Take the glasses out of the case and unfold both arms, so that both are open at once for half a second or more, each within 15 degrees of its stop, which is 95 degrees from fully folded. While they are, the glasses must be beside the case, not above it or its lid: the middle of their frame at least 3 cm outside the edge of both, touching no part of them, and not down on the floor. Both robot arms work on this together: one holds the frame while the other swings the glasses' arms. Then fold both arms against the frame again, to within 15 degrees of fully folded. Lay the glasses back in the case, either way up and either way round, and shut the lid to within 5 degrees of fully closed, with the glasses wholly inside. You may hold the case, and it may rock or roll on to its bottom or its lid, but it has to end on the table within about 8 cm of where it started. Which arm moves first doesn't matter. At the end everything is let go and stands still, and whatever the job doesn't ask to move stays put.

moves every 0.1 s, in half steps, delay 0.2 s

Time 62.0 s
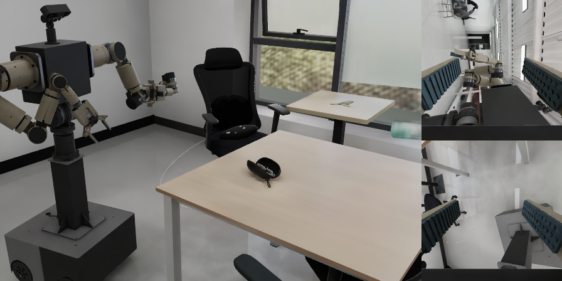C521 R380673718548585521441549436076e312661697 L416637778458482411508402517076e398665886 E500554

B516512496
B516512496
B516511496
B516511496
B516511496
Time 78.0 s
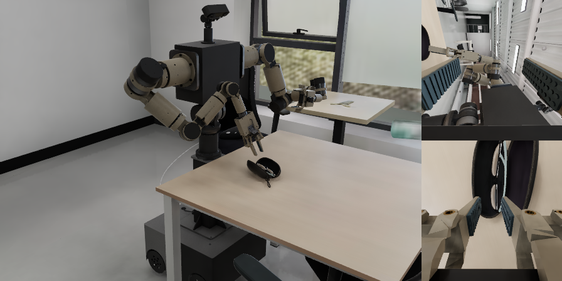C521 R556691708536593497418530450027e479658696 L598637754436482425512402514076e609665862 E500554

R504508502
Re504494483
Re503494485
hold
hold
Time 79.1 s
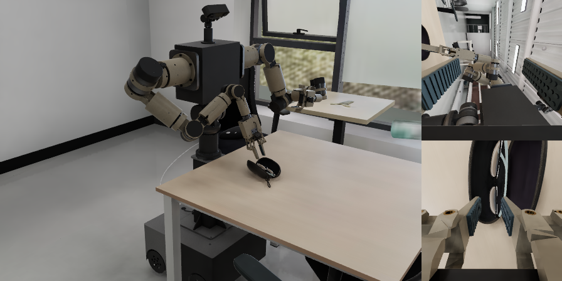C521 R557693708534594495418528450027e481655693 L598637754436482425512402514076e609665862 E500554

R511528501497500503500e507488478
R508528501e507488471
R508526493
R509526498
R507524499
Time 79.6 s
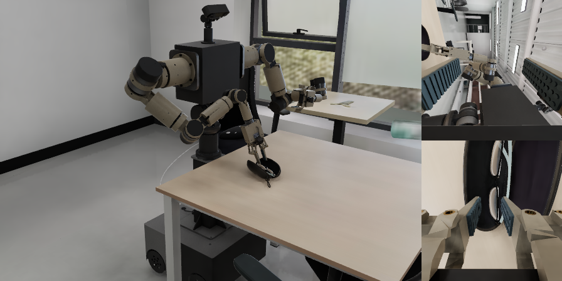C521 R560700708533594494417526450027e481654690 L598637754436482425512402514076e609665862 E500554

R506520498e506490482
R503514497e507488478
R503508495
R502506499
hold
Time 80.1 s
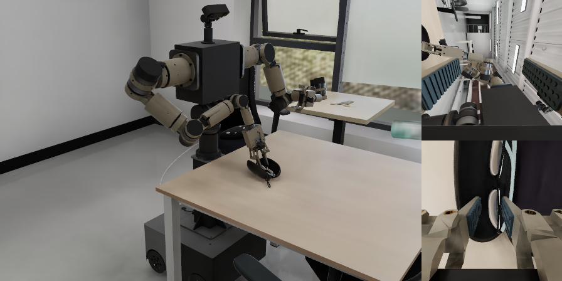C521 R561705707533594494417525450027e481654687 L598637754436482425512402514076e610665862 E500554

Re505492493
Re505492493
hold
hold
R500500500500500503473
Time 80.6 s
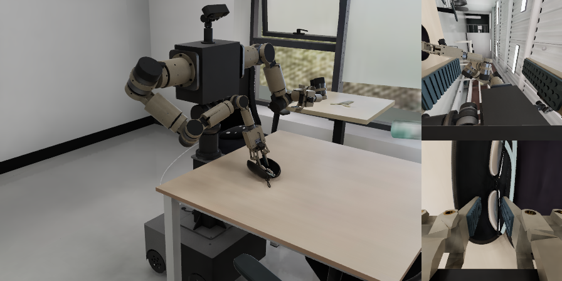C521 R562705707533594494417525450027e481653686 L598637754436482425512402514076e610665862 E500554

R500500500500500503473
R501500502500500500485
hold
hold
hold
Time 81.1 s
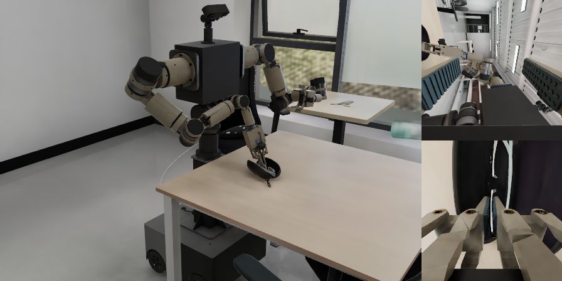C521 R562705707532594494417525450004e482653686 L598637754436482425512402514076e610665862 E500554

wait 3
R500498500
hold
R500494500
R497490500
R497482500e506488479
R497474500500500497497e508484475
R496456498503500492497
R491444502508500488497
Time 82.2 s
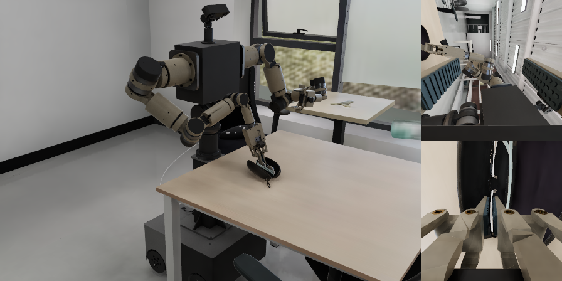C521 R561702708532595494417525450004e482651684 L598637754436482425512402514076e610665862 E500554

R494430508512498480497 L497500497
R497418515515496474497 L496500495
R502410524522492471497 L491498489
R509408532527488467497 L486498483
R514406538530486464500 L479496479
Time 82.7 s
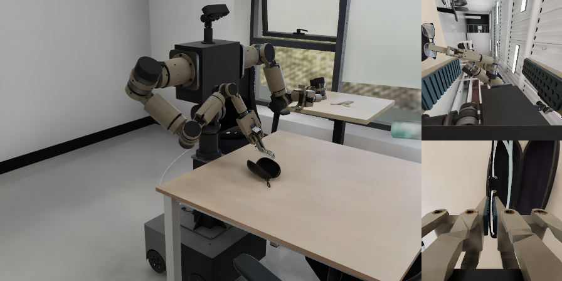C521 R560683711549587505425545452002e478653678 L598637753436482425512402514076e609665861 E500554

R516404544531484463500 L474496472
R516406544531484463500 L474496470
R516404544531482463500 L473494468503502500500
R515404545533482461500 L471494469
R515404545533484461500e473532533 L471494469
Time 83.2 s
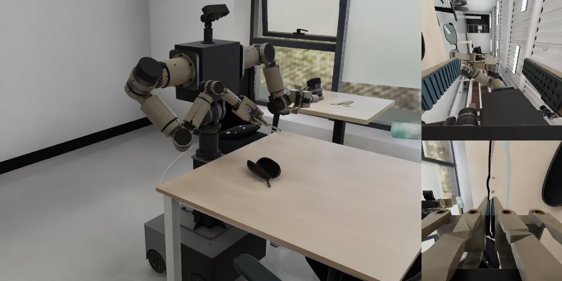C521 R565653724573555540458583463003e469660677 L591637745436483425512402513076e607667857 E500554

R515406542531484463500e481528540 L471494469
R515406542530484464500 L471494469
R513422536525486471500 L475496474
R512434532523488475500 L479496479
R507456520514492483497 L487498485
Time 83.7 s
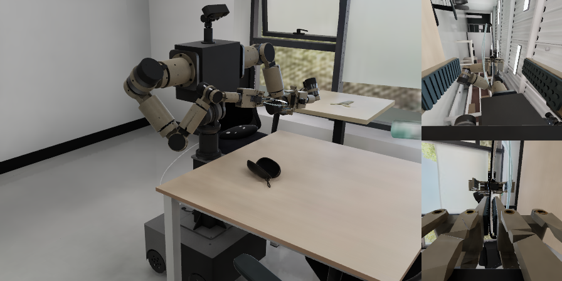C521 R569630735578516561492598484004e464666683 L584635737436483425512401513076e605668851 E500554

R503474513508496491497 L491498489
R502486506505498496497 L495498494
hold
hold
hold
